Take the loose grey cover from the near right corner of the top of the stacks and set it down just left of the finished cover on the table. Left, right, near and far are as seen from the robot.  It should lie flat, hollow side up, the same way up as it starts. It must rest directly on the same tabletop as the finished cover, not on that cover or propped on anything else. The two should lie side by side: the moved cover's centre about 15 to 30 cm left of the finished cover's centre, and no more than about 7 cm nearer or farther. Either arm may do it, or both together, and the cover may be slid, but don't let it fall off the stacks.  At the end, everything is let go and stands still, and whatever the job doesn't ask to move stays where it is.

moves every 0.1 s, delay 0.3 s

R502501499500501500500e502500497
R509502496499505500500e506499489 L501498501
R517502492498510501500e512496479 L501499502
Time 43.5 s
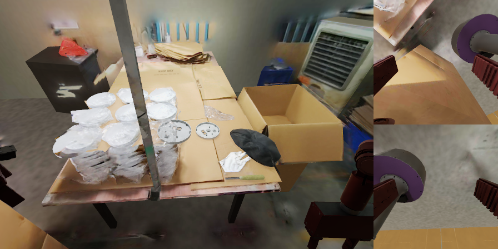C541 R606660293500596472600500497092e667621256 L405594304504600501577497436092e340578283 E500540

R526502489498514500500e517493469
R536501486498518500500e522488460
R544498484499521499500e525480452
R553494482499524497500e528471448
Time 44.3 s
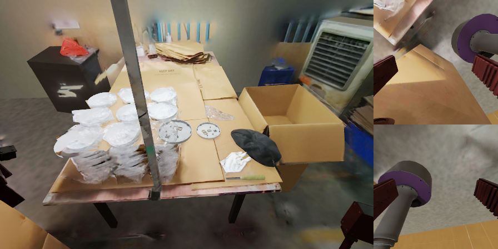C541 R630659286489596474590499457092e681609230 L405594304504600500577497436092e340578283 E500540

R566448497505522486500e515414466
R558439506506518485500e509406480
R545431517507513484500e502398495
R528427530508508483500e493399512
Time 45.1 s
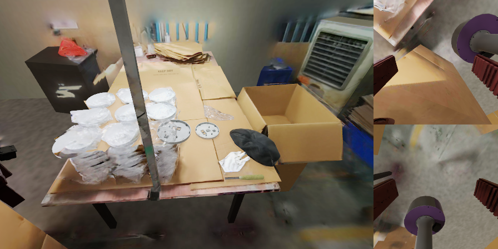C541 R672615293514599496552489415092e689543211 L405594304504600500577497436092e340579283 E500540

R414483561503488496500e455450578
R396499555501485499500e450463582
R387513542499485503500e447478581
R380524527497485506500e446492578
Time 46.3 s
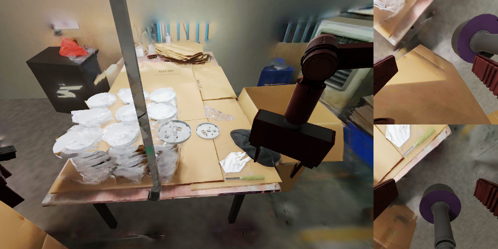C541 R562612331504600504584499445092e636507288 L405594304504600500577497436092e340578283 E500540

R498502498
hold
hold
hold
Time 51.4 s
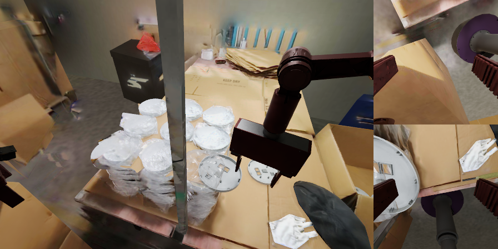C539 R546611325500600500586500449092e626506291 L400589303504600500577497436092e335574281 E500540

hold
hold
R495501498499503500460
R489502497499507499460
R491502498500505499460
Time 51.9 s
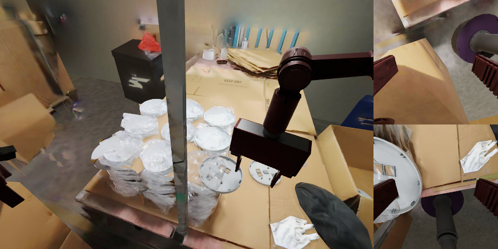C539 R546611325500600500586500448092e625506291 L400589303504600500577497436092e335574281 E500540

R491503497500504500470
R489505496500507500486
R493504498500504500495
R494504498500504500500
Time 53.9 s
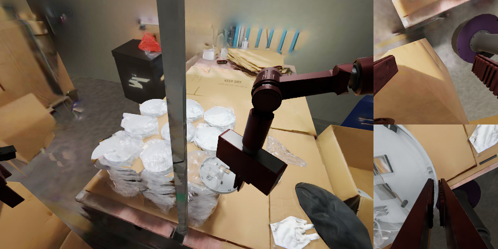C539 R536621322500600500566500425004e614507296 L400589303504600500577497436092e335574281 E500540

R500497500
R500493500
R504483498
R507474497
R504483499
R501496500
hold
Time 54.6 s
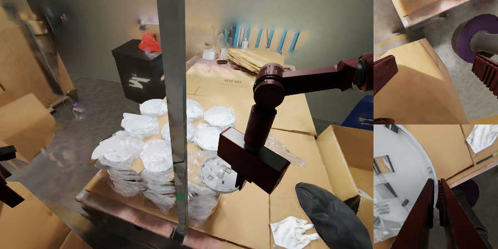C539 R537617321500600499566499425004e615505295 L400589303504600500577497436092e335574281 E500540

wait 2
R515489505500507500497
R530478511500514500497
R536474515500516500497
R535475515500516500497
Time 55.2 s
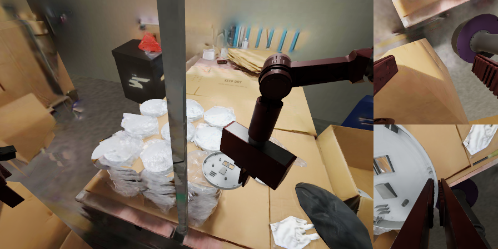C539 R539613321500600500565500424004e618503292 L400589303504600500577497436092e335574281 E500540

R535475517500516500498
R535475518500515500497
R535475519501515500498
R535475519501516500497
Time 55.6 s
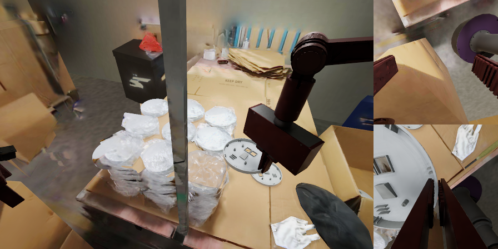C539 R553603327500600499545499411004e628500285 L400589303504600500577497436092e335574281 E500540

R535475521500516500498
R536474523500516500497
R520485514500509500498
R504497503
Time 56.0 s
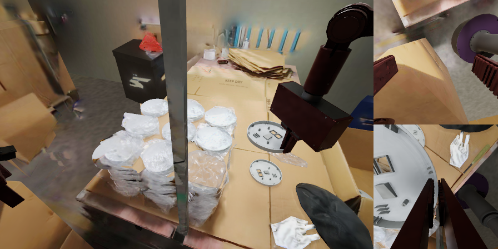C539 R569592335500600500523500403004e636498279 L400589303504600500577497436092e335574281 E500540

hold
hold
hold
R499505505500501501498e499502504
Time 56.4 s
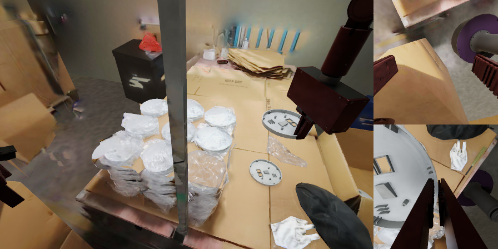C539 R576586340500600500511500401004e638498277 L400589303504600500577497436092e335574281 E500540

R497519517498503502498e492508515
R495539532497505502498e483518529
R495558545497506501498e474528541
R496573551497507501498e468538546
R496586552498507500498e464547548
R498593550499506499498e462555545
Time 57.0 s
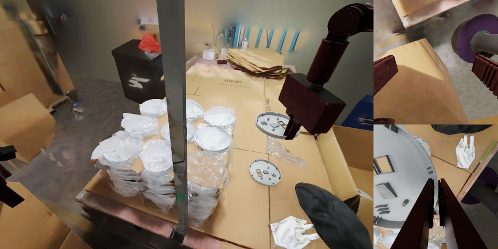C539 R575597350498600498506498400004e633503285 L400589303504600500577497436092e335574281 E500540

R498594544500505498498e462559539
R496588537502503498498e464559531
R495574527502501498498e470551521
R494557517502500499498e476541514
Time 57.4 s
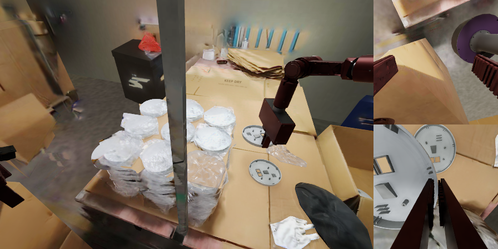C539 R574633373497600497497497400004e619522303 L400589303504600500577497436092e335574281 E500540

R497535508e487524507
R498513502e494510502
R500503501
R500500500
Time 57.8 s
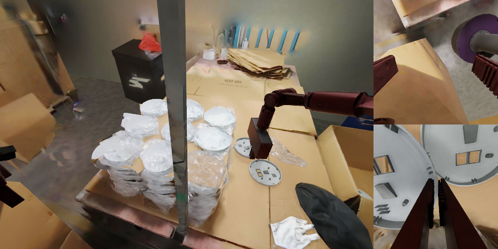C539 R572662383499600499495499400004e607542312 L400589303504600500577497436092e335574281 E500540

hold
hold
R499501500
R498501500
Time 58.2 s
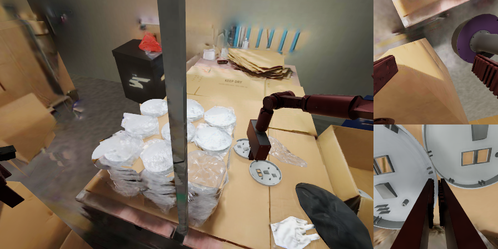C539 R572664384499600500495500400004e606544313 L400589303504600500577497436092e335574281 E500540

R498501499
R498501499
R498501500
R497501500500500499498
R498501499
R498501499
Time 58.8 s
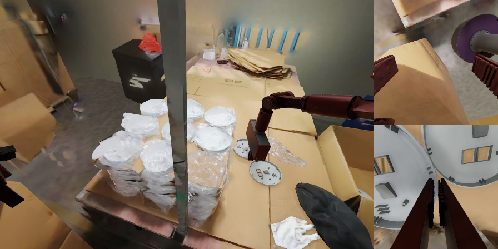C539 R571664384499600500495500400004e606544313 L400589303504600500577497436092e335574281 E500540

R498501500
R498501500
R498501499
hold
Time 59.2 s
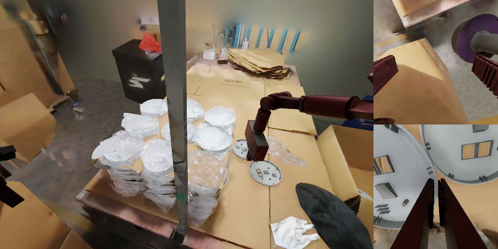C539 R570664384500600500495500400004e605544313 L400589303504600500577497436092e335574281 E500540

R498501499
R497501499
R498501499
R498500500
R498501500
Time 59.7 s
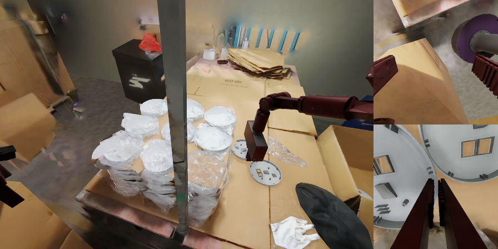C539 R569665383500600500495500400004e604544313 L400589303504600500577497436092e335574281 E500540

R498501499
R498501499
R497501500
hold
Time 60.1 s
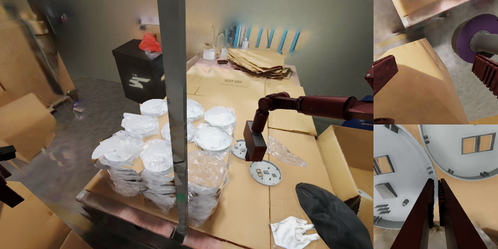C539 R568665383500600500495500400004e604545313 L400589303504600500577497436092e335574281 E500540

R499501499
R499501499
R498501500
R498501500
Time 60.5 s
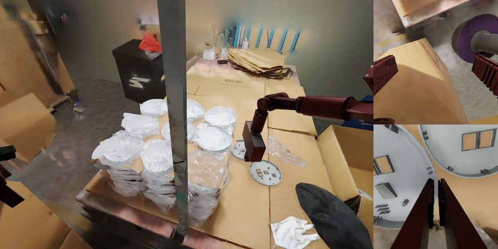C539 R567665383500600500495500400004e603545313 L400589303504600500577497436092e335574281 E500540

R498502499
R498502499
R498501500
R498501500
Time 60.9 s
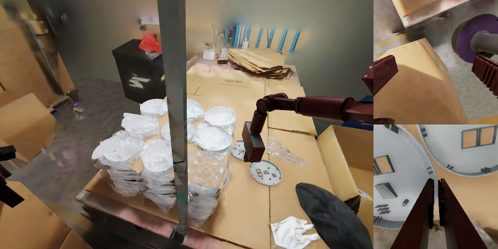C539 R567666383500600500495500400004e603545313 L400589303504600500577497436092e335574281 E500540

R498501499
R498501499
R498502499
R498502499
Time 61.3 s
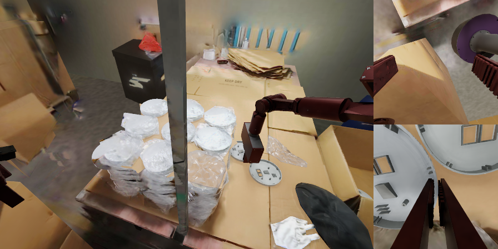C539 R566666382500600500495500400004e602545313 L400589303504600500577497436092e335574281 E500540

R498502499
R498502500
R498501500
R499501499
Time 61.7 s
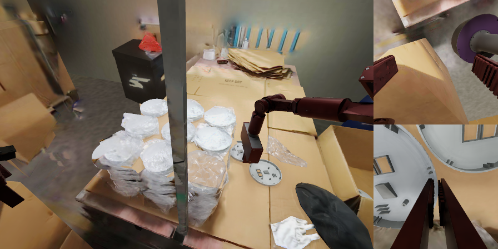C539 R565666383500600500495500400004e602545314 L400589303504600500577497436092e335574281 E500540

R499502499
R498502499
R498502499
hold
R499501500
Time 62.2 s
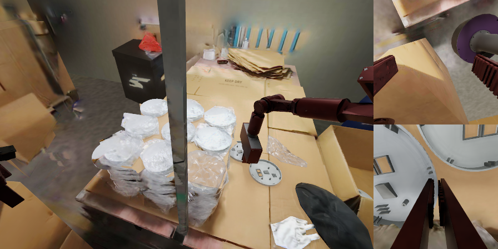C539 R565667383500600500494500400004e601546314 L400589303504600500577497436092e335574281 E500540

R498501500
R498502499
R498502499
R499502499
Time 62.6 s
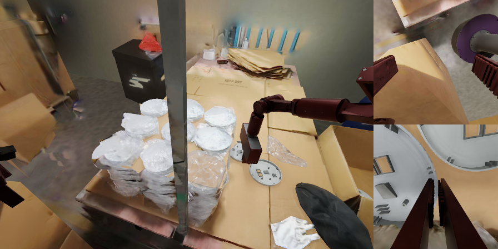C539 R564667383501600500494500400004e601546314 L400589303504600500577497436092e335574281 E500540

R499502499
R498502499
R498502499
R498502500
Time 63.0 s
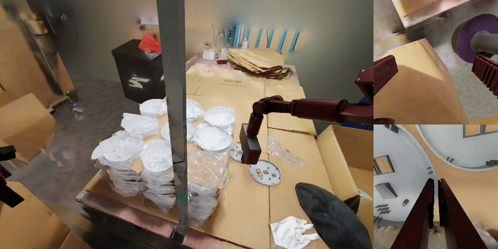C539 R564668382501600501494501400004e601546314 L400589303504600500577497436092e335574281 E500540

R498502500
R500500500
R500500500
hold
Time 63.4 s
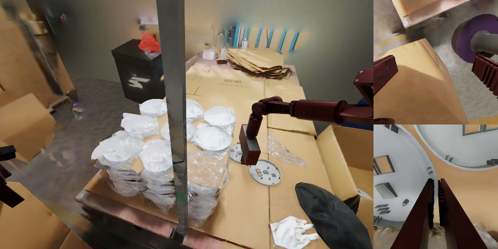C539 R563669382501600500494501400004e600547314 L400589303504600500577497436092e335574281 E500540

hold
R499500500
R498500501
R497500501
R497500500
R498500500
R498501500
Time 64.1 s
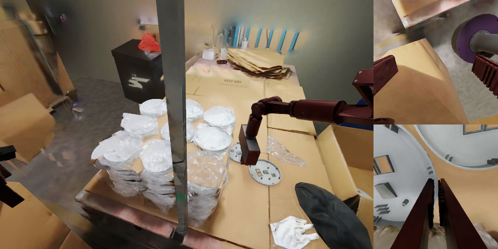C539 R563669382501600500494500400004e600547314 L400589303504600500577497436092e335574281 E500540

R497500501
R500500500
R500500500
hold
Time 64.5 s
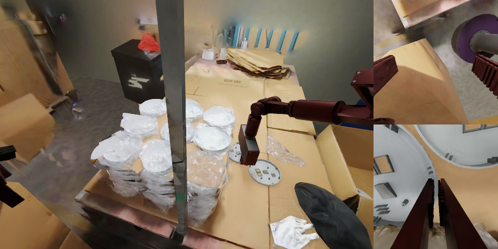C539 R563669382501600500494500400004e600547314 L400589303504600500577497436092e335574281 E500540

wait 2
R499501500
R499502500
R499502500
R499503500
R499503500
R499502501
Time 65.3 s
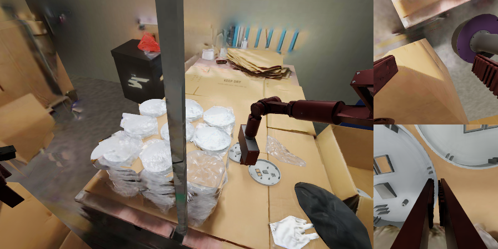C539 R563669382501600500494500400004e600547314 L400589303504600500577497436092e335574281 E500540

hold
hold
hold
hold
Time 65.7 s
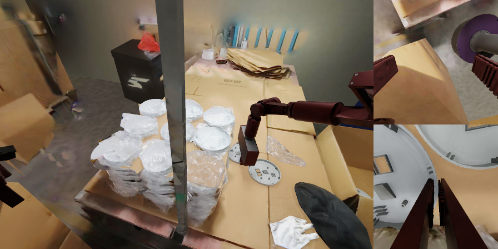C539 R563670382501600500494500400004e599548314 L400589303504600500577497436092e335574281 E500540

R500500500500500501517
R499500500500500501517
R500493500500500500507
R500486500
R502482497501507500489
R503481494501514500489
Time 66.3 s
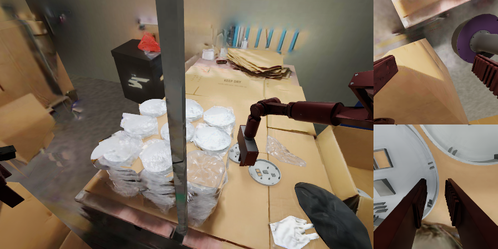C540 R562670382500600500495500400021e600547314 L400589303504600500577497436092e335574281 E500540

R505482492500515501487
R505483489500516501490
R504490493500509500500
R502496499
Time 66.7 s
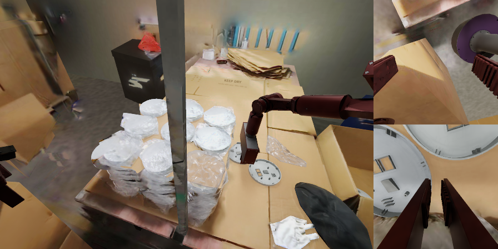C540 R562664380500600501482500402006e601541313 L400589303504600500577497436092e335574281 E500540

hold
hold
hold
hold
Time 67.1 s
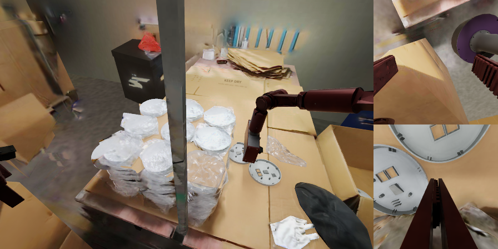C540 R563659378499600501471501404000e604536312 L400589303504600500577497436092e335574281 E500540

hold
R499505496500497500500
R499509493500493500500
R500511492500492500500
R500511492500492500500
R500507495500495500500
R500507496500496500500
R500508496500496500500
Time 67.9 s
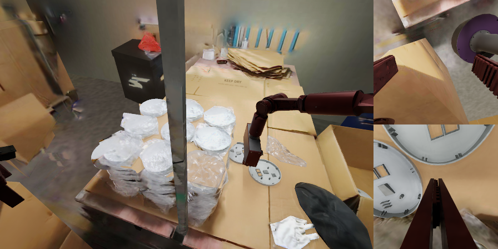C540 R563663375499600501480501402000e605537312 L400589303504600500577497436092e335574281 E500540

R500507496500497500500
R500507498
R500508498500498500500
R500508498
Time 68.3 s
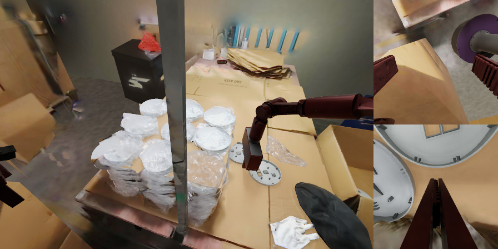C540 R563666373499600501486501401000e605538312 L400589303504600500577497436092e335574281 E500540

R500507499
R500507500
R500505500
R502503500
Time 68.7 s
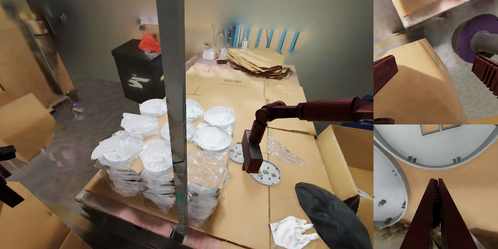C540 R563669373499600501489501401000e605539312 L400589303504600500577497436092e335574281 E500540

R504501500
R504500500
R503500500
R502500500
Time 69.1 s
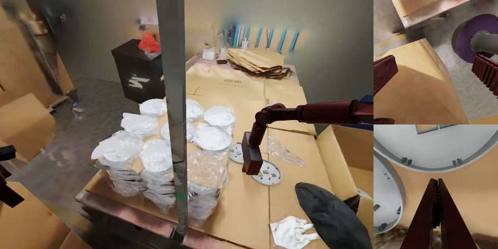C540 R563671372499600501489500401000e606541312 L400589303504600500577497436092e335574281 E500540

R503500500
R503500500
R503500500
R502500499
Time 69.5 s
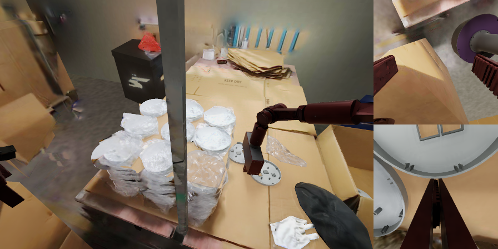C540 R565671372499600501489501401000e606541312 L400589303504600500577497436092e335574281 E500540

R502500499
R503500500
R503500500
R502500500
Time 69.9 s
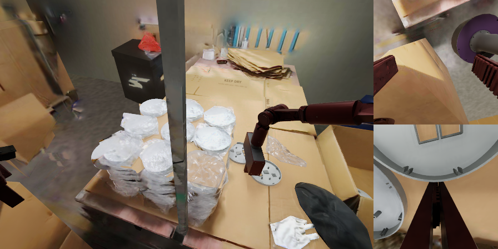C540 R565672372499600501489501401000e607541312 L400589303504600500577497436092e335574281 E500540

R502500500
R502500500
R503500500
R503500500
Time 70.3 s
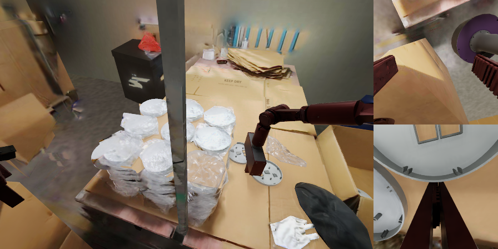C540 R566672372499600501489501401000e608541312 L400589303504600500577497436092e335574281 E500540

R502500500
hold
hold
hold
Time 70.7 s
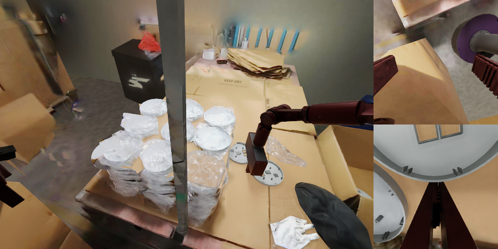C540 R567672372499600501489501401000e609540312 L400589303504600500577497436092e335574281 E500540

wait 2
R501500500
R502500500
R502500500
R502500499499500499500
R502500500
R502500500
R502500500
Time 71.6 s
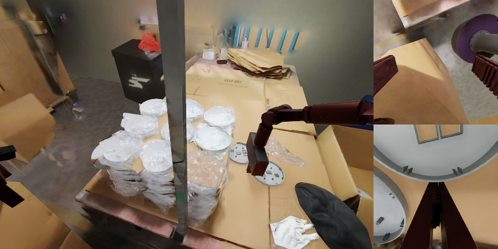C540 R569672371499600500489500401000e609540312 L400589303504600500577497436092e335574281 E500540

R502500499
R502500500
hold
hold
hold
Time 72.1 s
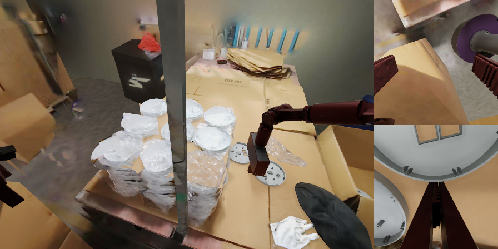C540 R570671371500600500489500401000e609540312 L400589303504600500577497436092e335574281 E500540

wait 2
R499496500
R498492500
R498481500501500500514
R499470500501500500510
R503458499500500500537
R507451495500500501533
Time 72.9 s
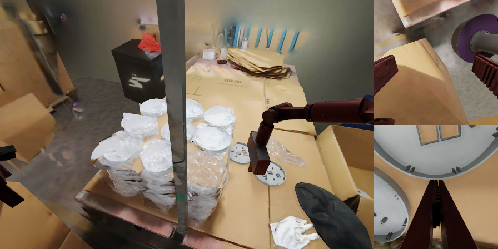C540 R570669371500600500489500401004e610538311 L400589303504600500577497436092e335574281 E500540

R509448493501500501540
R510450492501500500530
R509458492500500500528
R509464492500501500518
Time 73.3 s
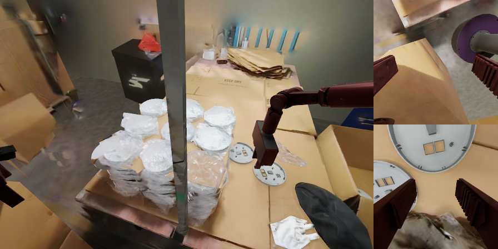C540 R572651369500600500489500401055e614526307 L400589303504600500577497436092e335574281 E500540

R505480495500501500505
R501495499
hold
hold
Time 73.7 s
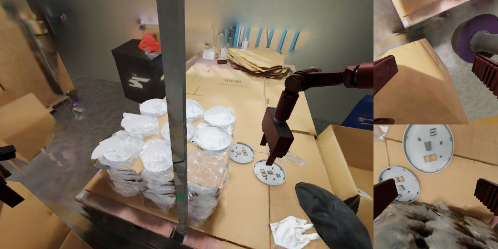C540 R576634366500600501489501401093e619514300 L400589303504600500577497436092e335574281 E500540

hold
hold
hold
hold
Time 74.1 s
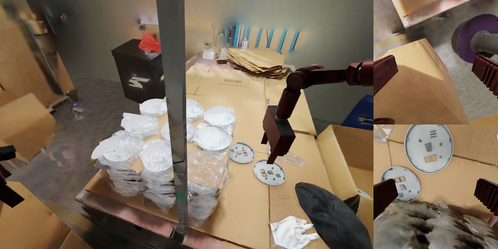C540 R576633366500600501489501401093e619513299 L400589303504600500577497436092e335574281 E500540

hold
hold
hold
hold
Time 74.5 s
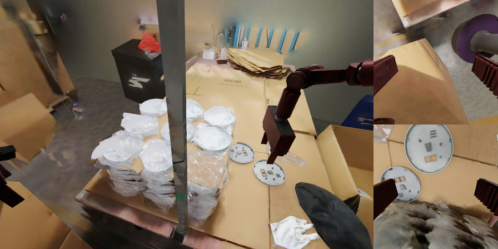C540 R576633366500600501489501401093e619513299 L400589303504600500577497436092e335574281 E500540

hold
hold
hold
hold
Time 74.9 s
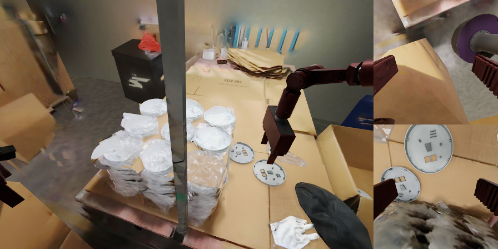C540 R576633366500600501489501401093e619513299 L400589303504600500577497436092e335574281 E500540

done
